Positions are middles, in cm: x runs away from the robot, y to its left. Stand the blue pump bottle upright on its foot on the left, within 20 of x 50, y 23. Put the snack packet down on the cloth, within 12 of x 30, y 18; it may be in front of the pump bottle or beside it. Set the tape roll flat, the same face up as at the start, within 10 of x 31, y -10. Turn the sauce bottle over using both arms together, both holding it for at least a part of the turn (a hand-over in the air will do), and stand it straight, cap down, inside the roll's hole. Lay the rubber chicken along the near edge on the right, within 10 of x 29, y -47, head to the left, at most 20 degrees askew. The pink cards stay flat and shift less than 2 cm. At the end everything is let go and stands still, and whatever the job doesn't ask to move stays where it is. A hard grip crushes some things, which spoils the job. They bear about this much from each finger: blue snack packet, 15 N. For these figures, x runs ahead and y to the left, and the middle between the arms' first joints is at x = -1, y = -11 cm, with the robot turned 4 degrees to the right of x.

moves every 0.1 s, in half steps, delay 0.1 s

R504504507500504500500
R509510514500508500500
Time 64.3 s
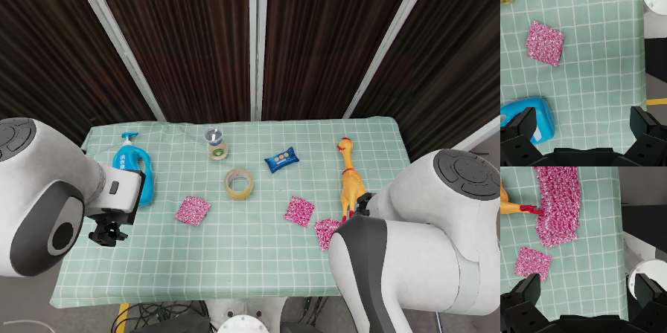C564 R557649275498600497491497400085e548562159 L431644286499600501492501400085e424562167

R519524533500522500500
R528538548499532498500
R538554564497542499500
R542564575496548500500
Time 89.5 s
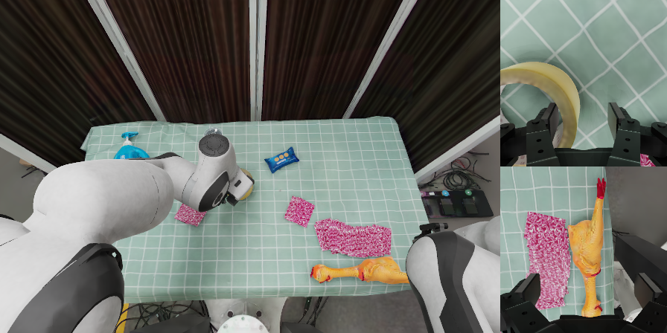C564 R596664264500600500498500400085e539559166 L478713322500600499436499423046e441569249

L511524521
L511522521
L511522521
L510522520
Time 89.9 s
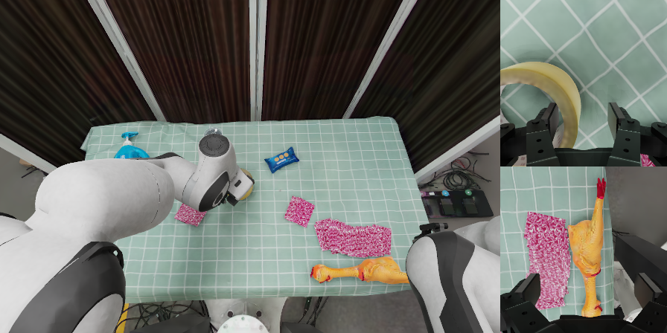C564 R596664264500600500498500400085e539559166 L479713323500600499436500423046e441570250

L509518514
L507512507
L504504502
L501496497
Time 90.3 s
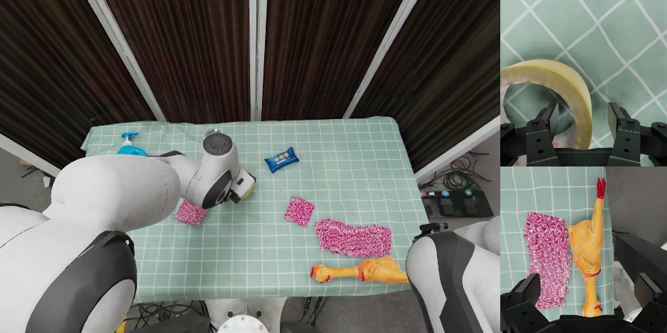C564 R596664264500600500498500400085e539559166 L480717325500600499438499422046e442572253

L498492497
L497492495
L495492496
L497492495
L497492495
L497492495
L497492495
L497492495
L497494495
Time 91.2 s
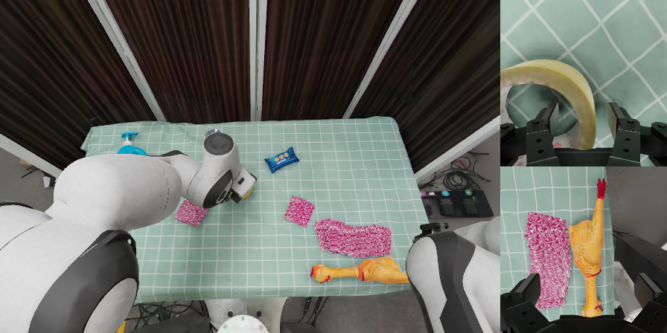C564 R596663264500600501498501400085e539560166 L480716326500600500438500422046e443572253

L496496493
L497500492
L498500494
L498500497
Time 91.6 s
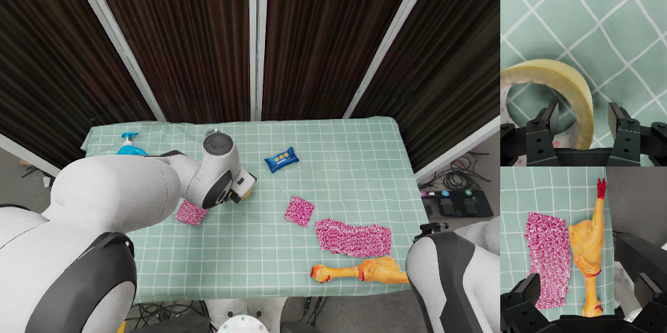C564 R596663264500600501498501400085e539560166 L480716325500600499438500422046e442572252

hold
hold
hold
L500500500500500500460
L500500500500500500460
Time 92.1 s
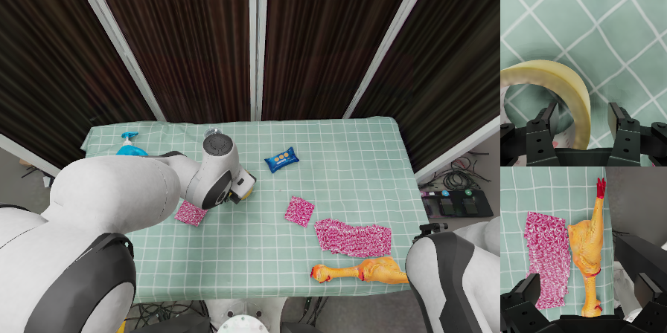C564 R596663264500600500498500400085e539560166 L480716325500600499438500422044e442572252

L500500500500500500460
L500500500500500500471
L500500500500500500485
L500502500500500500486
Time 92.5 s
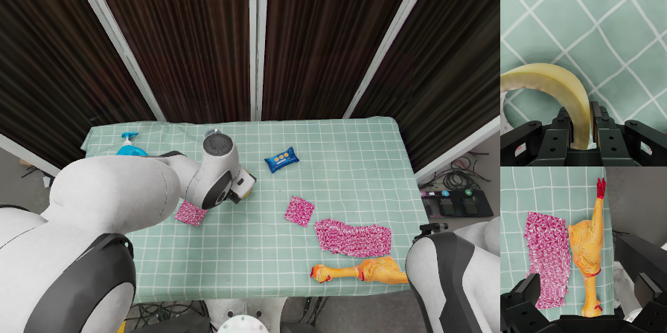C564 R596663264500600501498501400085e539560166 L480716325500600499438500422014e442571252

L501502502500500500486
L501502502500500500486
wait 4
L501490502
L501480502
L501458490
L502436480
L502430451
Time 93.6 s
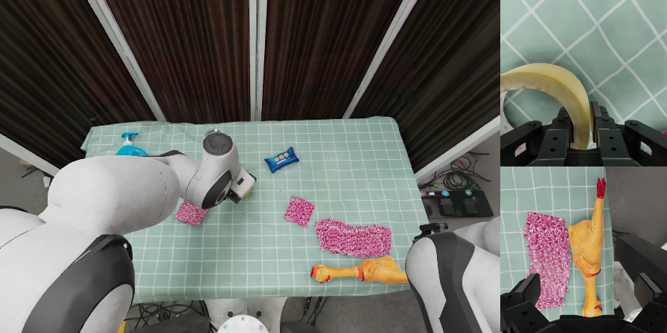C564 R596663264500600501498501400085e539560166 L480713325500600500437500422014e442570250

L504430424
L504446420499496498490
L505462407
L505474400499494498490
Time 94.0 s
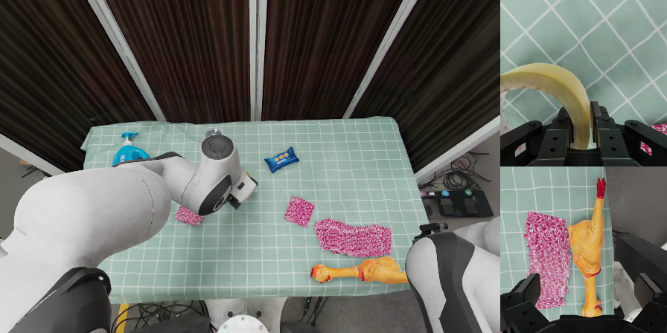C564 R596663264500600501498501400085e539560166 L480706316499600500437499422014e440564241

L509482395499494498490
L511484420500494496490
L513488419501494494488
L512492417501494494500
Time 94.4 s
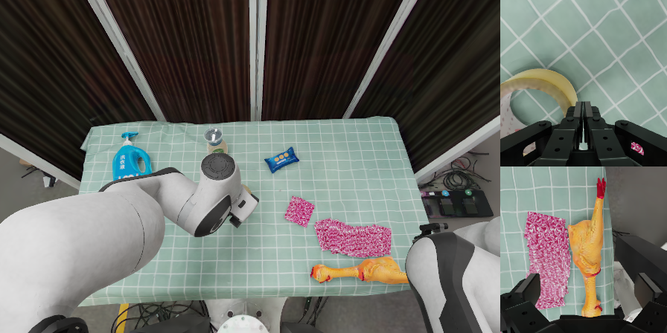C564 R596663264500600501498501400085e539560166 L480704303498600499438498421001e439560233

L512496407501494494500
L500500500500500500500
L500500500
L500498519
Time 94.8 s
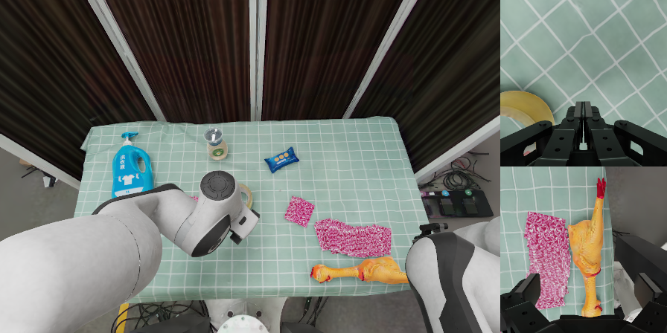C564 R596663264500600501498501400085e539560166 L481705296498600499439498421001e439559229

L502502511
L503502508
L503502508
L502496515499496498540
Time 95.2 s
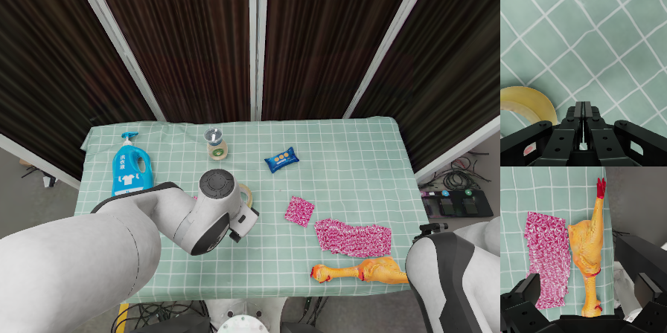C564 R596663264500600501498501400085e539560166 L480704296498600499439498421001e439559229

L501490523499490498540
L502482537499480498540
L502480544499474498531
L504480545498472497520
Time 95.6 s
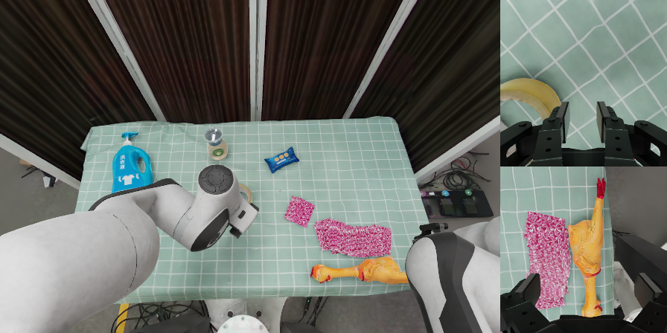C564 R596663264500600501498501400085e539560166 L480702301498600501444500417038e438559229

L508488540496474498509
L510498531495476496500
L513504525495480496500
L514510522495482496500
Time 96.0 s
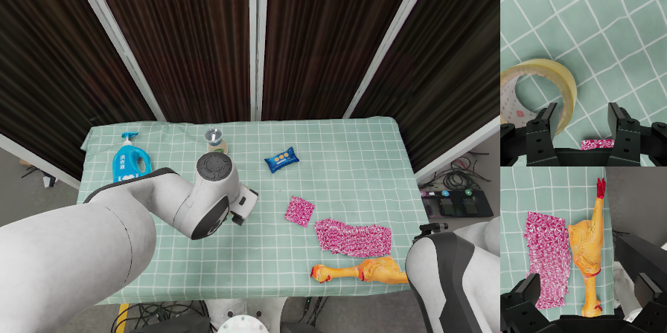C564 R596663264500600501498501400085e539560166 L480699306499600502453501412046e438559230

L513512518493484497500
L513514518493484497500
L516516518495486496500
L516518518495486496500
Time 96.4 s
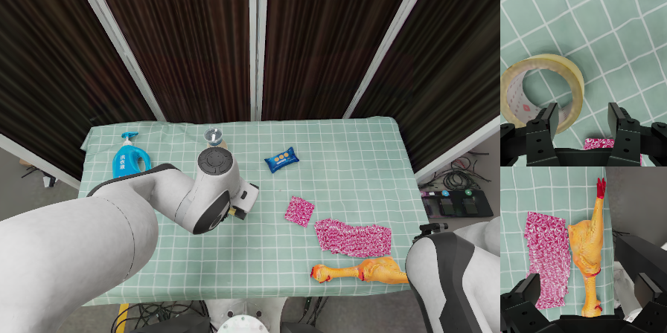C564 R596663264500600501498501400085e539560166 L480699309499600502458501409046e438560232

L515516512495490496500
L513514509495492496500
L512512504495494496500
L511510503496494498500
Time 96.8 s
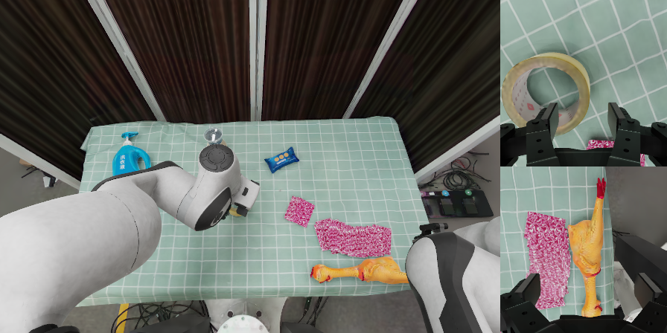C564 R596663264500600501498501400085e539560166 L481700310499600501460501408046e439560233

L511510503496494498500
L511510503496494498500
L510508501496496498500
L509508499
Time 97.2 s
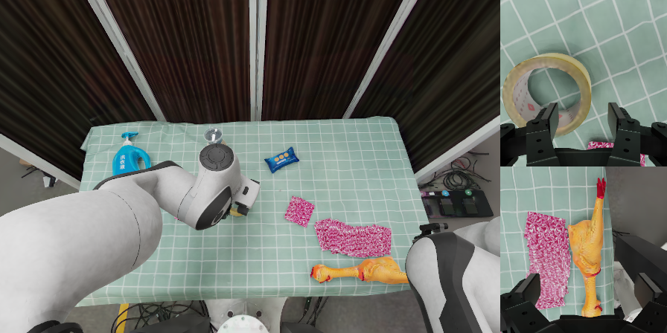C564 R596663264500600501498501400085e539560166 L482701310500600500462500407046e439561234

L506504498
L503500498
L503498498
L501496497
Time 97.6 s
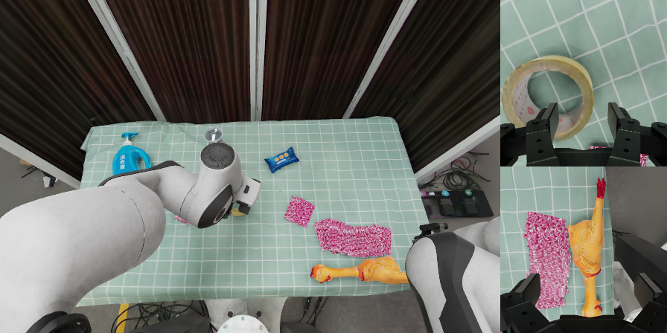C564 R596663264500600501498501400085e539560166 L482702310500600499463499407046e440561235

L501496497
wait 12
L496510498
L496524498
L495542496
L495554496
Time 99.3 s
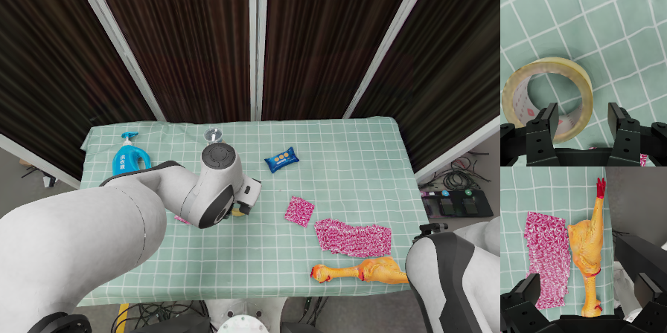C564 R596663264500600500498500400085e539560166 L482702310500600499463499407046e440562236

L496564498
L500564500
L502560503
L502548506
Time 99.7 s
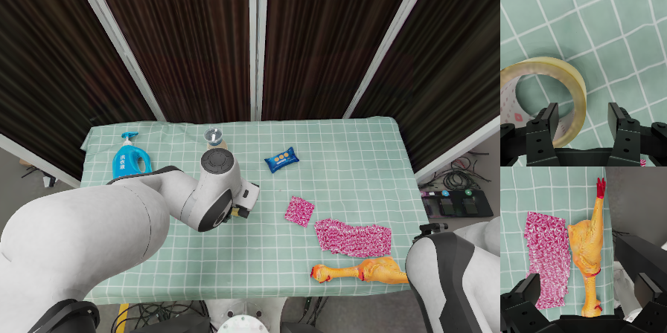C564 R596663264500600500498500400085e539560166 L481708308500600498463498407046e441563238

L503542508
L501540509
L501540509
L503542508
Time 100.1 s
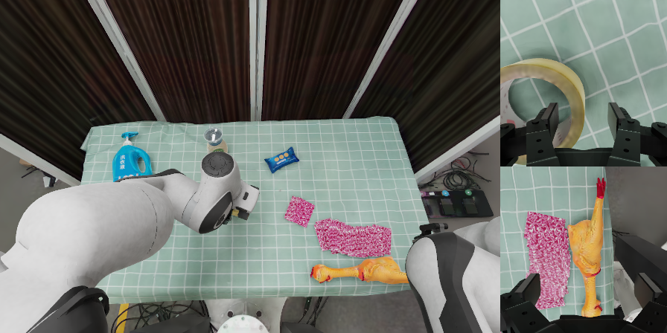C564 R596663264500600500498500400085e539560166 L481711308500600498463498407046e442564241

L503540508
L503536508
L503530508
L504526510
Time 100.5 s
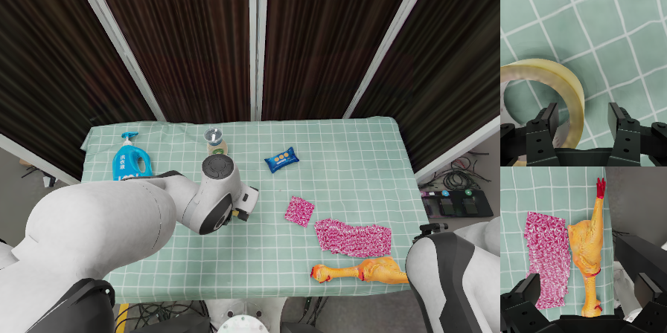C564 R596663264500600500498500400085e539560166 L481713308500600497463498407046e442565242

L504524510
L504522510
L504522510
L504522507
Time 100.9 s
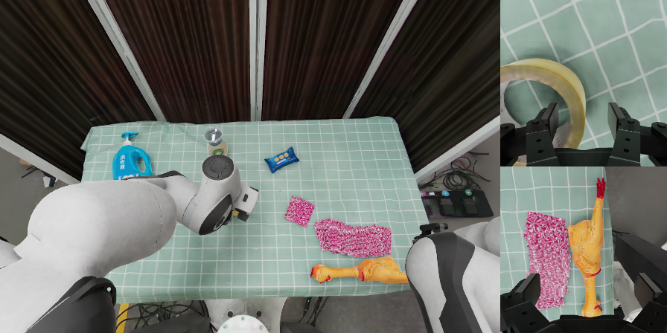C564 R596663264500600500498500400085e539560166 L481714308500600499462499407046e442566243

L505516504
L502510503
L503502505
L502496506
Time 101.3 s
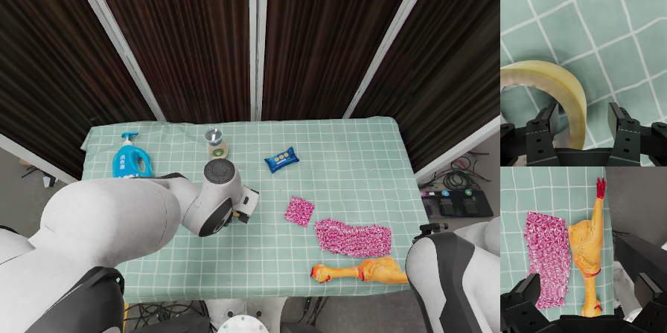C564 R596663264500600500498500400085e539560166 L481716308500600499462499407046e443567245

L502494506
L499496503
hold
L498498497
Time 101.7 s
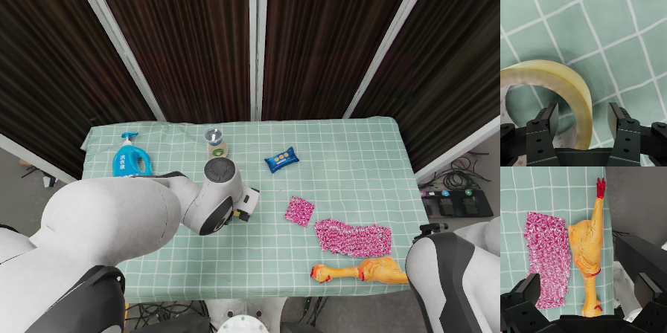C564 R596663264500600500498500400085e539560166 L482716309500600500463500407046e443567245

L498498497
L498498497
L498498497
L498498497
L498498497
L498498497
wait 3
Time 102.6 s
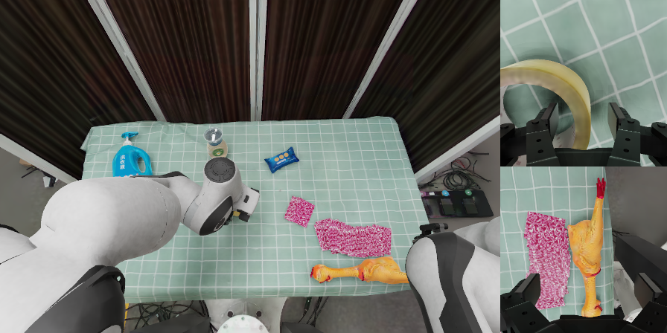C564 R596663264500600500498500400085e539560166 L481716309500600499463499407046e443567245

hold
L500498500500502500460
L500498500500502500460
L500498500500502500460
L500498500500500500470
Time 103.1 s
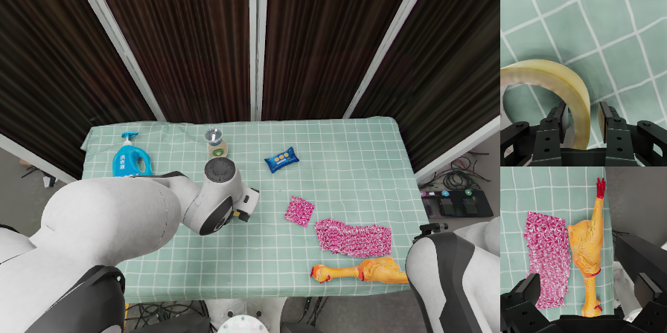C564 R596663264500600500498500400085e539560166 L481716309500600499462499407016e443567245

L500498500500500500484
L500498500500500500485
L500498500500500500485
hold
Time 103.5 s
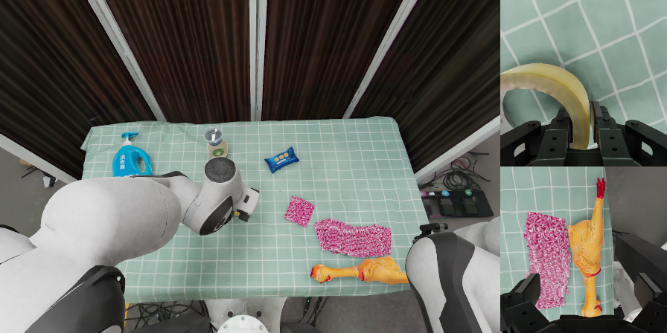C564 R596663264500600500498500400085e539560166 L481716309500600499462499407015e443566244

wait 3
L500488500
L500476500
L502452492
L503430486
L508422460
L508420431
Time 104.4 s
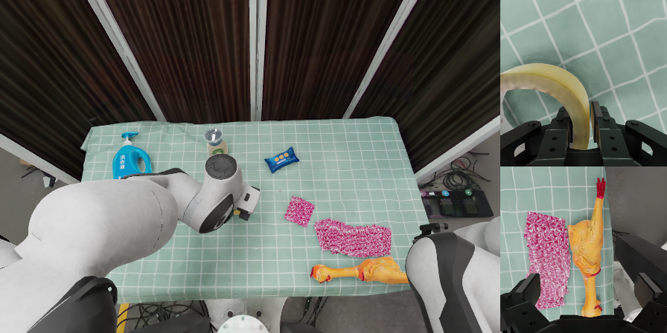C564 R596663264500600500498500400085e539560166 L482710309498600499462498408015e442564239

L508442403502496496490
L507464387502494496490
L504482386501492497490
L506496390502492496490
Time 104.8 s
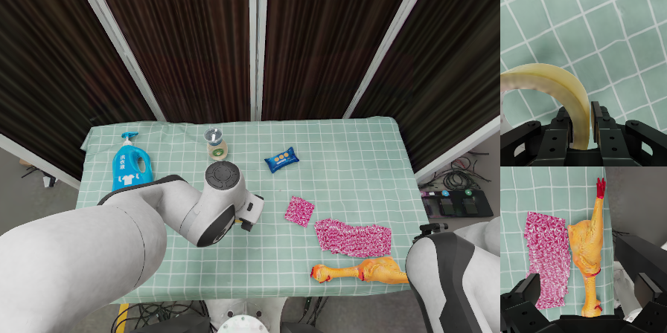C564 R596663264500600500498500400085e539560166 L483703296498600499462498408015e439559229

L509504395502492496490
L510508404503494493490
L509520414505494492490
L508526426506494494490
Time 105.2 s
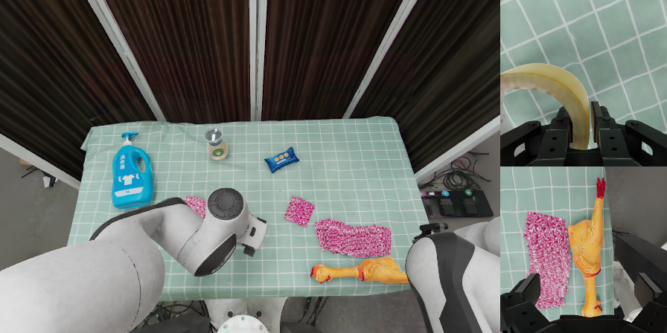C564 R596663264500600500498500400085e539560166 L485705281498600497463497407015e439557222

L505528440506492494490
L505520459504494495490
L506522475504496495490
L507524489504496495490
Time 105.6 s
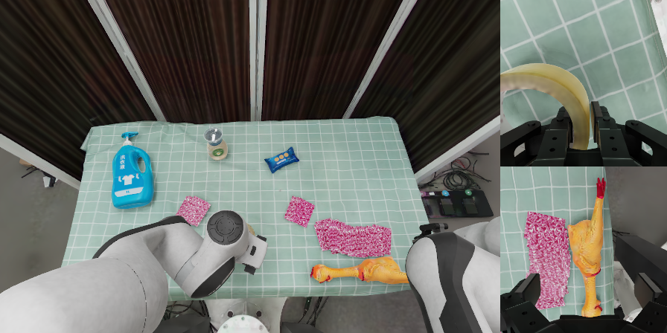C564 R596663264500600501498501400085e539560166 L485709273498600498464497407015e440557221

L507528493504496495490
L510532494504496495490
L510534494502498496490
L508532495
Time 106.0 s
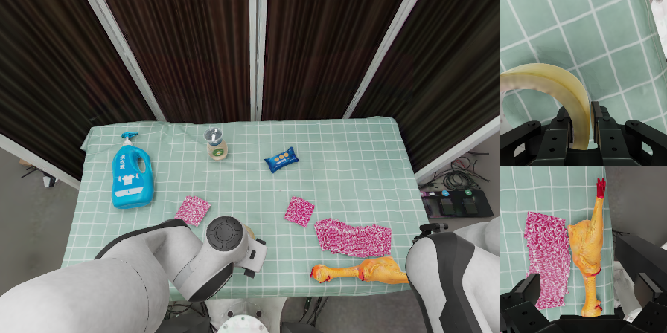C564 R596663264500600501498501400085e539560166 L485711272498600499465498407015e440557222

L508532497
L507532500501496494490
L508532502501496494490
L510528501501498494490
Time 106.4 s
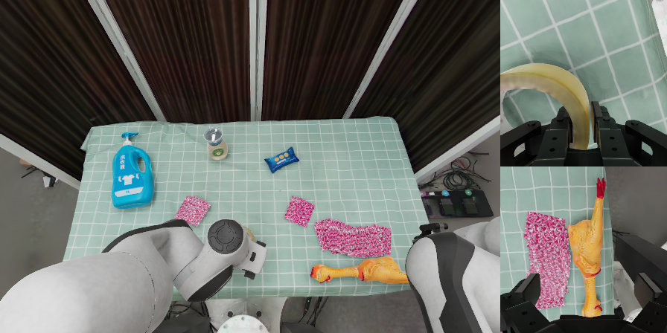C564 R596663264500600501498501400085e539560166 L484713272498600499465498406015e441558225

L510522501
L510518501
L511514503
L511512503502498496490
